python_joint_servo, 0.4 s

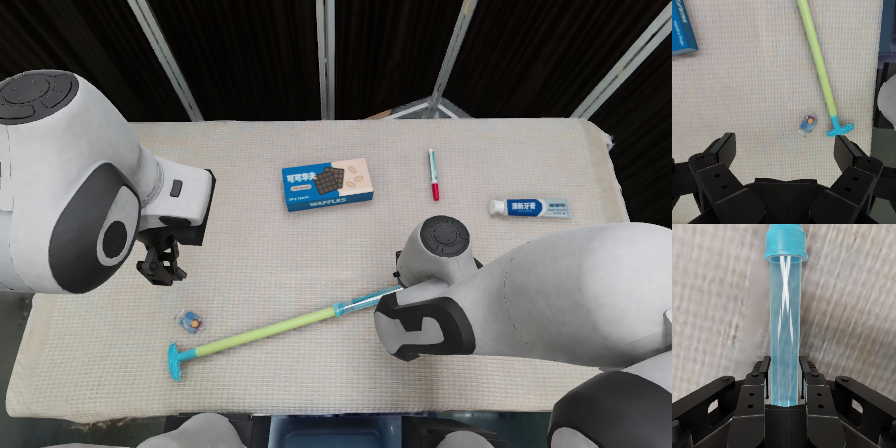R joints 10 9 7 -162 -7 170 48, 343 -135 27, 0 0 -100, -94 -35 0, 23. L joints 0 -41 0 -154 0 112 45, 321 249 304, -3 -1 -100, -100 0 3, 85. Camera 142 5 870, 38 3 -93, 6 -100 0
right.servo_j([0.177, 0.151, 0.118, -2.821, -0.121, 2.969, 0.838])
right.gripper.move(0.023)
left.servo_j([-0.005, -0.708, 0.008, -2.693, -0.006, 1.953, 0.789])
left.gripper.move(0.085)

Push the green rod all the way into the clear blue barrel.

right.servo_j([0.164, 0.068, 0.147, -2.835, -0.057, 2.902, 0.803])
right.gripper.move(0.000)
left.servo_j([0.040, -0.712, 0.054, -2.789, 0.029, 2.050, 0.823])
left.gripper.move(0.077)
